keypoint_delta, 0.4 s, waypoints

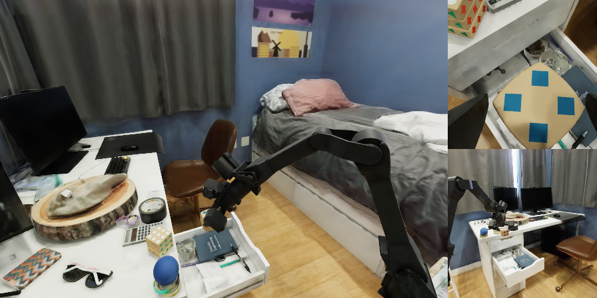R -53 461 520, -60 79 17, 25 -1 97, 69. Camera 537, -1 39 92, 100 2 0

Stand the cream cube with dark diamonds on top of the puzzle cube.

R426444465516503479483505463
